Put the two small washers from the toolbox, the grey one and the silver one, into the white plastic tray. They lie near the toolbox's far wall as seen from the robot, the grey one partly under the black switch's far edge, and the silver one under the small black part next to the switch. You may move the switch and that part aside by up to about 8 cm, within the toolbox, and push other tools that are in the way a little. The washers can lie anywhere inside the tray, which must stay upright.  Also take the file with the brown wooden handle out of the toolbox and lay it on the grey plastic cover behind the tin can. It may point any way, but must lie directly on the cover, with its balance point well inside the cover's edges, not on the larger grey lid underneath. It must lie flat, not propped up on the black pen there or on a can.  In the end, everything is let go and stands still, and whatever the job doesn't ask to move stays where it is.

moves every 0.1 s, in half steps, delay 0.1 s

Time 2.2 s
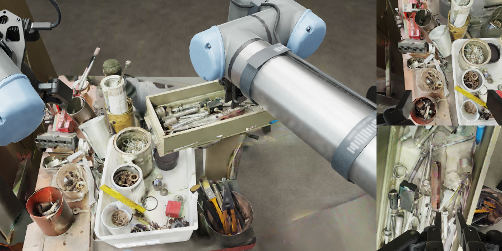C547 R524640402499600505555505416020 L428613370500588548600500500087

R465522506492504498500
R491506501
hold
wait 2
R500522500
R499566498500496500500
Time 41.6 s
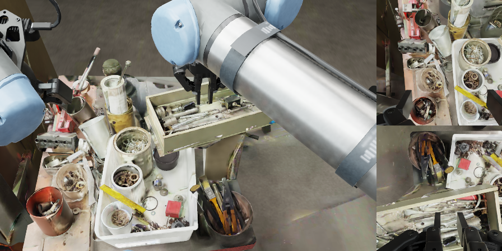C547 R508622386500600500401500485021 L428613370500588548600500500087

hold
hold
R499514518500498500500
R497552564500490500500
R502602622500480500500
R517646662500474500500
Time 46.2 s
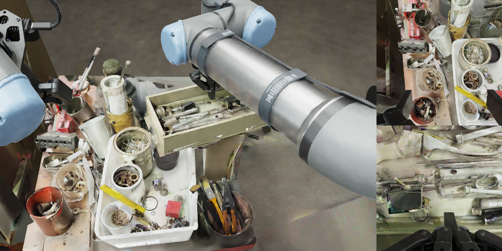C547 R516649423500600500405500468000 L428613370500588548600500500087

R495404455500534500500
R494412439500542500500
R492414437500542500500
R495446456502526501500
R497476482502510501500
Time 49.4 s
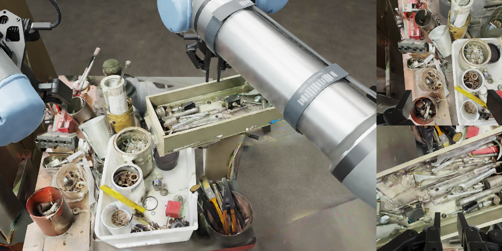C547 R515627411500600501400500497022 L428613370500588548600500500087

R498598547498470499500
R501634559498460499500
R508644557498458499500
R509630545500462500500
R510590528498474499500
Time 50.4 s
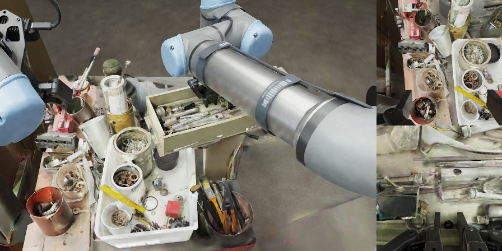C547 R516659424500600500407500464022 L428613370500588548600500500087

R502502501
hold
R501504502
hold
R501504502
R500506500
R500506500
R500506500
R500506500
R500506500
R500506500
R500500500
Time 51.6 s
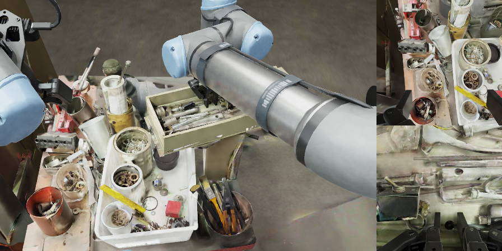C547 R516659424500600501407500464022 L428613370500588548600500500087

R500500500
R501498498
hold
hold
hold
hold
hold
hold
hold
hold
hold
R500502500
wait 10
R500500500500500500478
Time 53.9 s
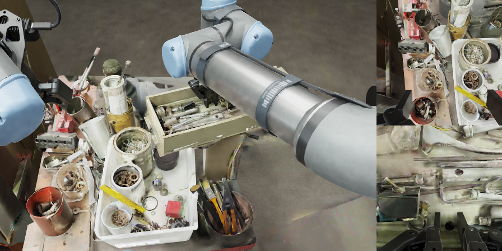C547 R516659424500600500407500464022 L428613370500588548600500500087

R500500500500500500478
R500500500500500500478
R502500501500500500490
R500500500500500500490
R500500500500500500490
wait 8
R501476498500504500490
R501450496500506500490
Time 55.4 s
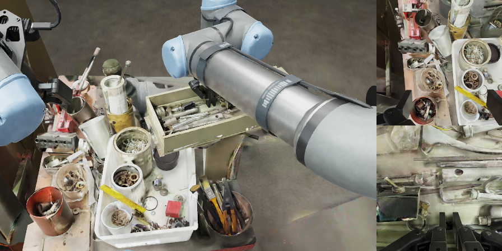C547 R516659424500600500407500464010 L428613370500588548600500500087

R502410492500512500490
R503390490500514500490
R498386472500526500490
R493398454502534501490
R490408438502540501490
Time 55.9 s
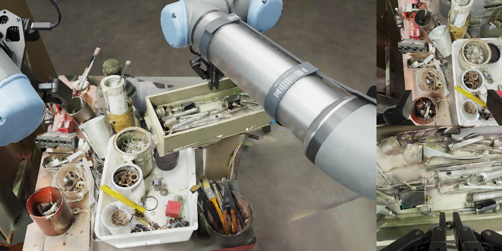C547 R516639420500600500403500477010 L428613370500588548600500500087

R488408436500540500490
R491442460500526500490
R495474482499512502490
hold
hold
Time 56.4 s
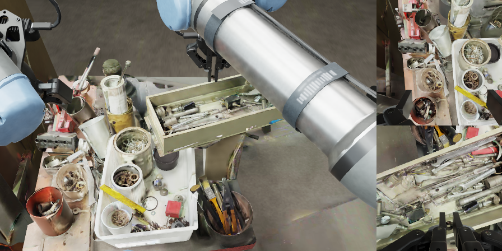C547 R515626411500600500400500498010 L428613370500588548600500500087

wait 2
R495500494
R483502480503506503490
R465506456506512508490
R448512430507520512490
R440518408507524517490
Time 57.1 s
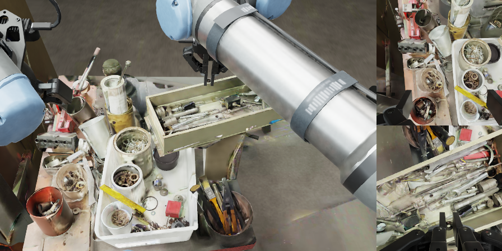C547 R511627406497600502400497503010 L428613370500588548600500500087

R435524390506530521490
R440532377503532524490
R444538368500532527490
R456546365498530527490
R464548365496530528490
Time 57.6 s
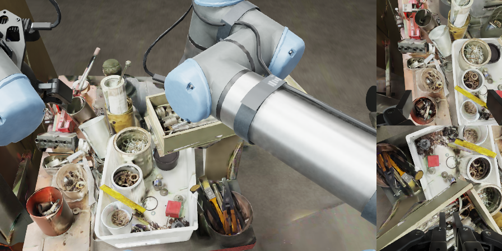C547 R498634379480598508406479526010 L428613370500588548600500500087

R474552375492528525490
R482550388490524524490
R491546407490520520490
R496536430491514516490
R499522456495508509490
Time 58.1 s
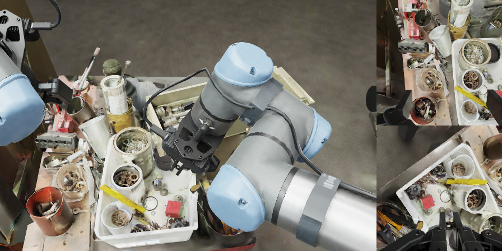C547 R493645353464593507418465546010 L428613370500588548600500500087

R498510480
R497502495
hold
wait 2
R494508505
R478532518501500498490
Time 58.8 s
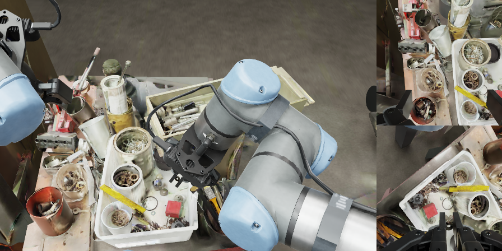C547 R493647350461592507420463548010 L428613370500588548600500500087

R458568535501502496490
R444606548500502494490
R437636554500502492490
R442658553502500492490
R451670550503500490490
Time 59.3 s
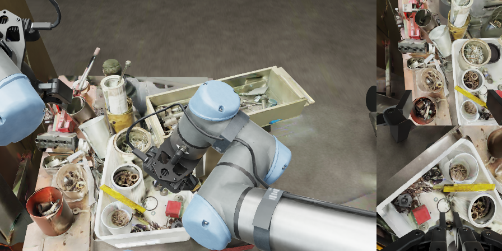C547 R482667359465593508420466548010 L428613370500588548600500500087

R465672539502500492490
R478664531502500492490
R494644521502500492490
R502612513502500494490
R505570506
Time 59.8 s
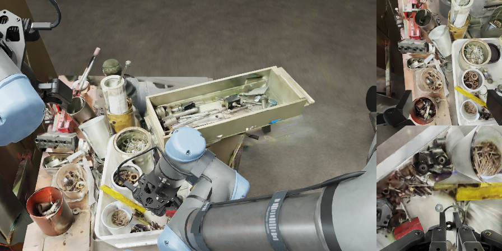C547 R475703367470595510418469548010 L428613370500588548600500500087

R504532501
R502508501
hold
hold
hold
R502502501501500498514
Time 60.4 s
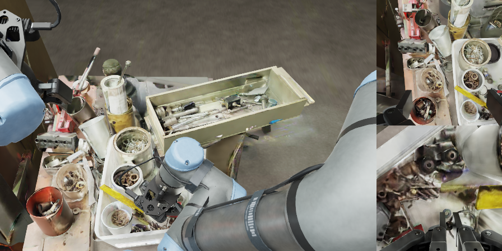C547 R476710367471595510417470548010 L428613370500588548600500500087

R500500500501500498507
R501496498501500498507
R501492498
R503470497
R504450495
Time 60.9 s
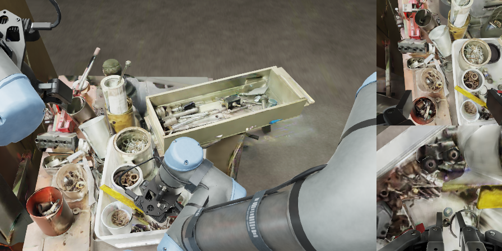C547 R476709367472595510417471548017 L428613370500588548600500500087

R507416490
R509398486
R515384484499500502512
R517384484499500502512
R522384484499500502522
